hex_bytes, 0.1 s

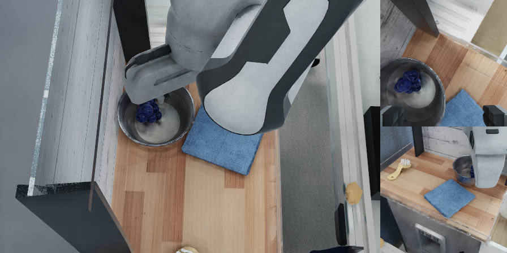R 1 716 351, -10 99 -5, 89 11 45, 78. Camera 798, 0 93 37, 100 0 0

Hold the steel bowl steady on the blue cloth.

8008018107F17F87FE9A0
